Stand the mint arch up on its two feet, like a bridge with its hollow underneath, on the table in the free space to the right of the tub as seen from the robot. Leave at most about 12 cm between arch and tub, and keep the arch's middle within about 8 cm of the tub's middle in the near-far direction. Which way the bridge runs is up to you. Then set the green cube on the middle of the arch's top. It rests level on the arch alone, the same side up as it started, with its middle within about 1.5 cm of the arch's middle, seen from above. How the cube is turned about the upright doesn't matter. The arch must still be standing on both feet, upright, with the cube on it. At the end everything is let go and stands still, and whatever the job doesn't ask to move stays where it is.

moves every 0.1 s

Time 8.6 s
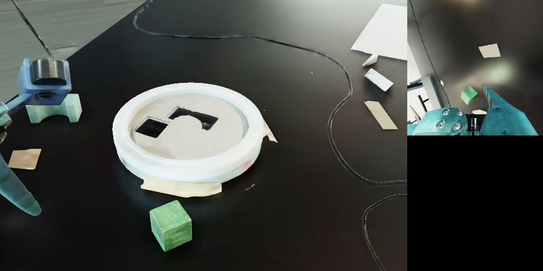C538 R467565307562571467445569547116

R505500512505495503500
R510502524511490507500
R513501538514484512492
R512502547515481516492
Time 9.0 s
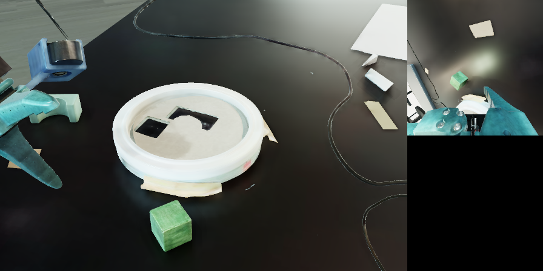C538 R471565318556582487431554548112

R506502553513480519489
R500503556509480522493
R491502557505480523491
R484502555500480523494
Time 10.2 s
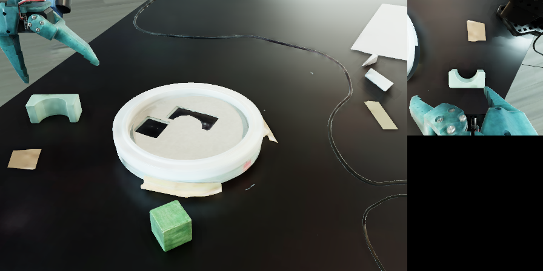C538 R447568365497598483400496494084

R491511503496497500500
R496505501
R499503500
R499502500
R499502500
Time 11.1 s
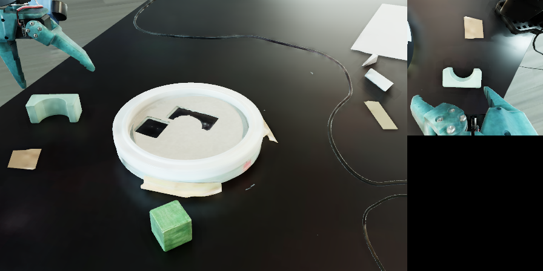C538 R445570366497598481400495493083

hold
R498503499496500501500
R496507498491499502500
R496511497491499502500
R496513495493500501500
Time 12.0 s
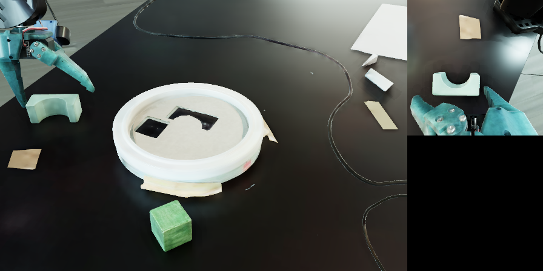C538 R444577364495596471400493495083

R504504496499504500460
R502501497499502500460
R501500498499501500460
R501501498499501501460
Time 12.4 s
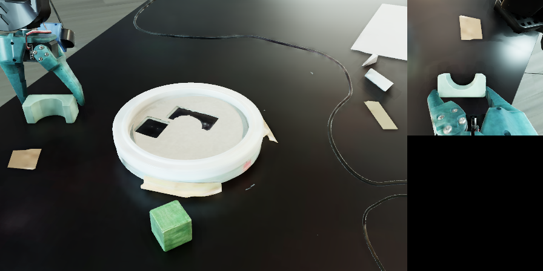C538 R445578364494596471400493497064

R501500498499501500460
R501500498499501500460
R501501498
hold
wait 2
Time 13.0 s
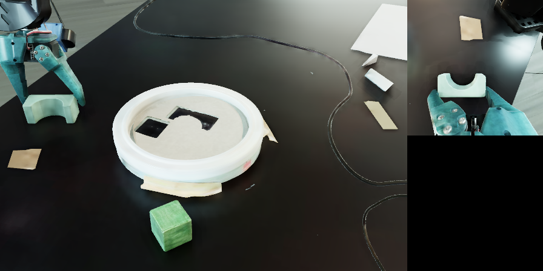C538 R445578364494596471400493497064

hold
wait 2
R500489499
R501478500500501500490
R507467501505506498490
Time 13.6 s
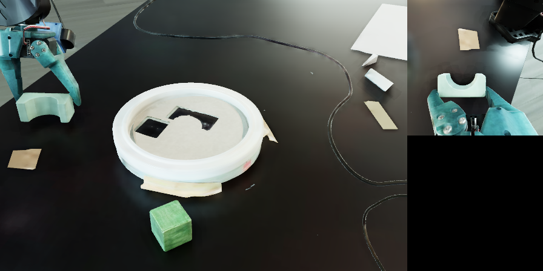C538 R445574361492594466400491501064

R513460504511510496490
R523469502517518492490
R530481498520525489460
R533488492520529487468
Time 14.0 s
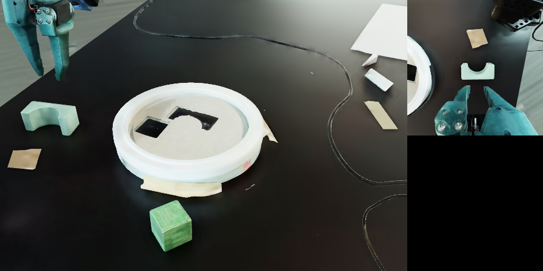C538 R455563360496599489404499527014

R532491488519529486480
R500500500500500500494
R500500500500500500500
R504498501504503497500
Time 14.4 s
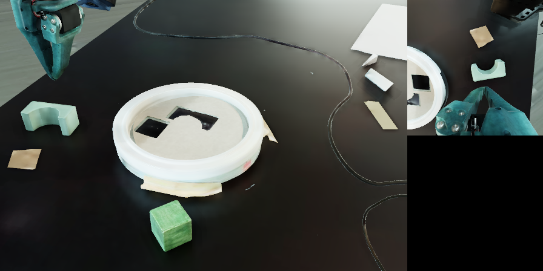C538 R459563358500600496409501541000

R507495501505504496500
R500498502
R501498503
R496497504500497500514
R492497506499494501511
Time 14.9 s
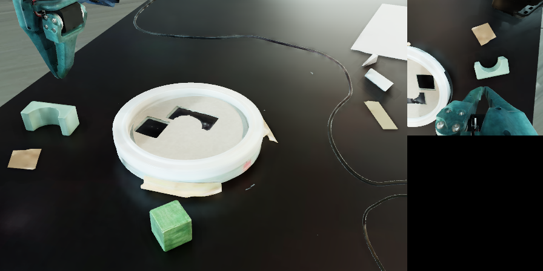C538 R459563358501600497409502542006

R487498506496492503527
R484498506495491504519
R482498507494490503533
R481498507493489503524
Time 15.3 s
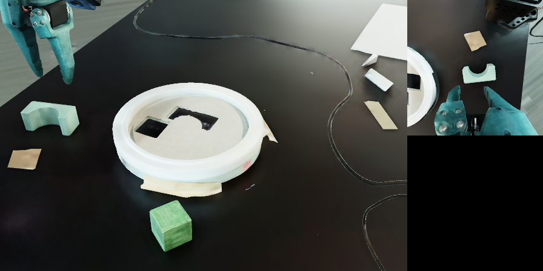C538 R453563359495599488405500531041

R482500506493489503533
R483501504493490502522
R485506503494491502526
R487509503495492501516
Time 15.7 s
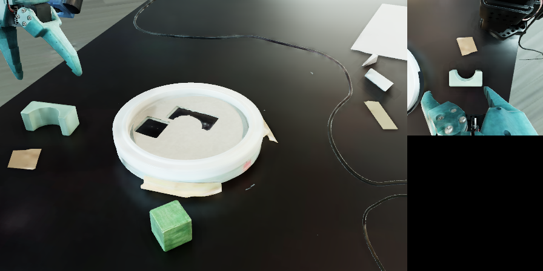C538 R447565360494597477402498520076

R491514502497495500510
R495518501499497500500
R497511500
R498503500
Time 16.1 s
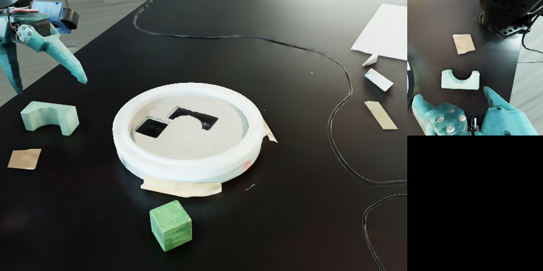C538 R445570360494597476401498517082

R499500502
R499500502
R499500502
R499499502
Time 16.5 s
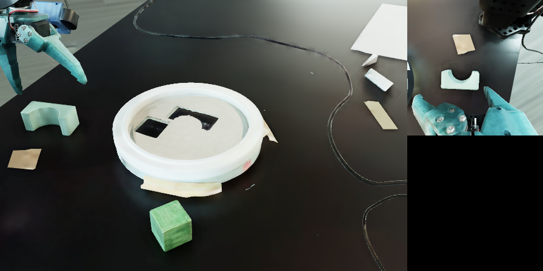C538 R445570360494597475401498517082

hold
hold
hold
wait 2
R499505498
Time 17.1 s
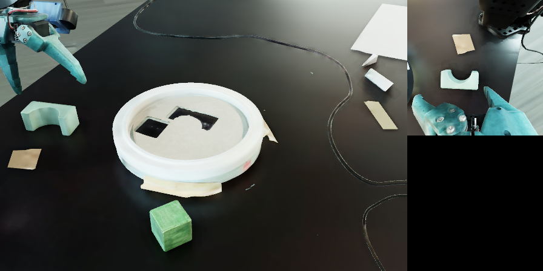C538 R445570361494597476401498516082

R498511496
R498515494498500500500
R498515494
R499514494498501501500
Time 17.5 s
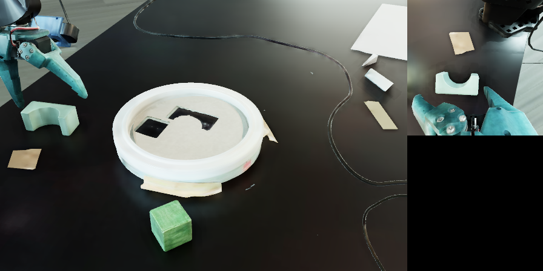C538 R445575360495597476401499516082

R500512494498501501500
R502510495499503500500
R504507494499505500500
R503504496499504500460
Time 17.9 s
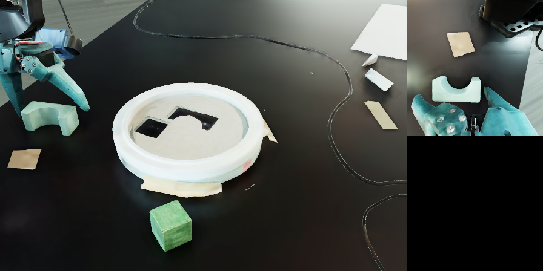C538 R445578359494597476402499519076

R501502497498502501460
R501501498499501500460
R500501498499500500460
R500501498499501500460
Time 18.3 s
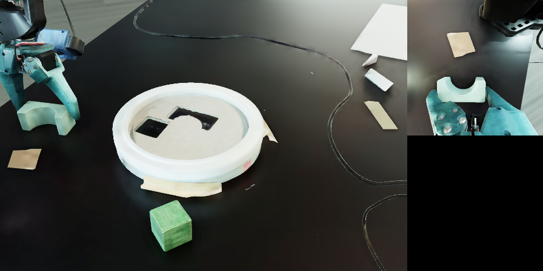C538 R445579359494597476402499520066

R500501498499501500460
R500501498
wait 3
R501492498
R501483499500501500490
R508477500507507498490
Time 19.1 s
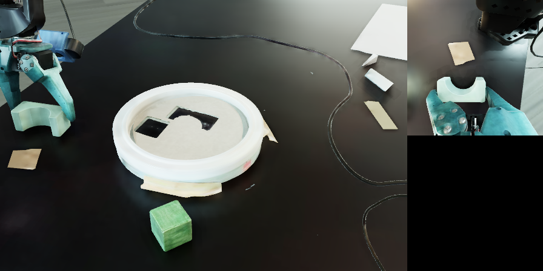C538 R445576356492596472403498523066

R515475501513513494490
R521481496518520491490
R524489492520524488490
R525495487520527486490
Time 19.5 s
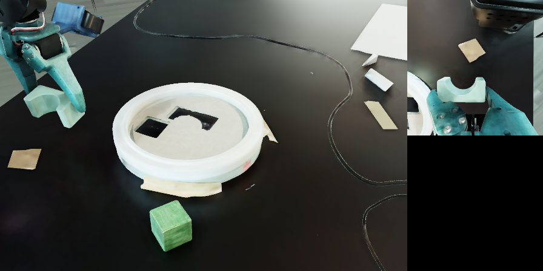C538 R453570353499600496413502550066

R525496485519527485490
R524496482517527483490
R524496481516527482490
R525496479515527480490
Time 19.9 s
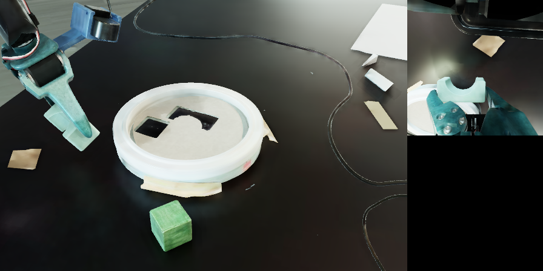C538 R463570345523596514439504579066

R525496478513526479490
R526496475511526478490
R526495472509527477490
R525495468507527476490
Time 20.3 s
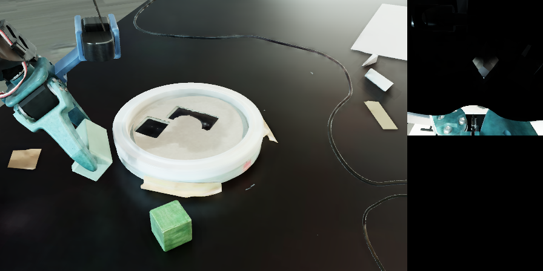C538 R473569335555583511474504596066

R524495465505527476490
R522495461503527476490
R519496457501527477490
R513499456499525480490
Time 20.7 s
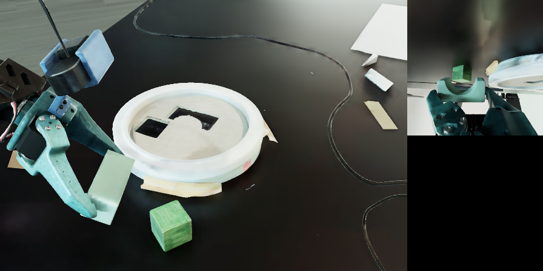C538 R482567318581557488513503599066

R508502457499523482490
R503507464499519486490
R501511469498516488490
R500515480499510493490
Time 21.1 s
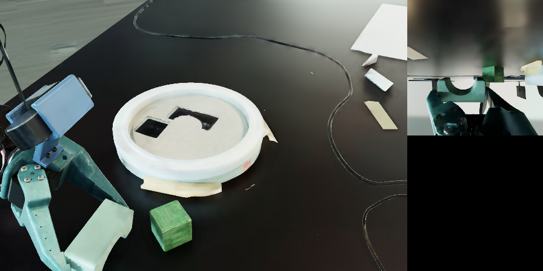C538 R482570307584544470534500594066

R501517489499505496490
R501514496
R503507498
R504500499
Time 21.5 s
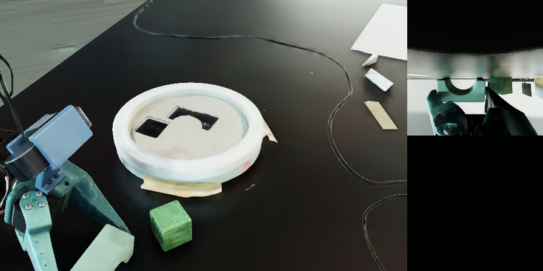C538 R482575304584541465538500593066

R503499500
R503499499
R503499499
R503498500
R503499500
R503499499
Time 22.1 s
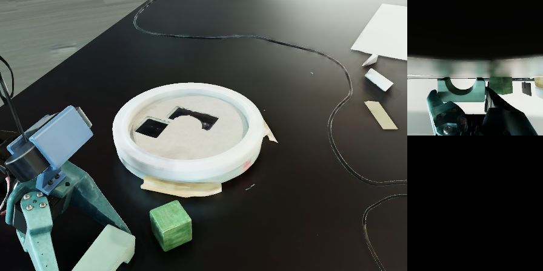C538 R483575304585541465538500593066

R502499500
hold
hold
R500500500500500500515
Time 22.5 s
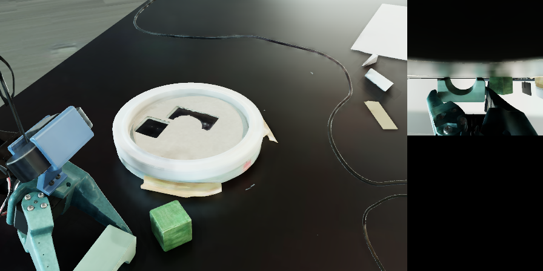C538 R483575304585540465538500593066

R500501500500500500515
R502489502501499502513
R502478504502498505500
R504474505499495510500
